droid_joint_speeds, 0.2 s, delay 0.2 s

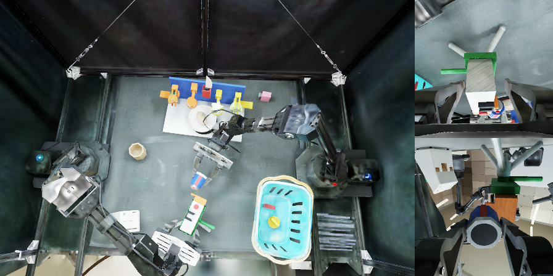R joints -21 34 20 98 86 -145, -54 6 122, -88 48 2, -48 -88 0, 42. L joints -40 32 -21 28 90 71, -218 45 135, 48 -18 -86, 41 91 4, 61. Camera -192 -20 1043, 30 0 -95, 3 -100 1

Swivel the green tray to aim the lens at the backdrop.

[0.00, 0.00, 0.00, 0.00, 0.00, 0.00, 1.00, -0.01, -0.01, 0.02, 0.00, -0.01, -0.01, 1.00]
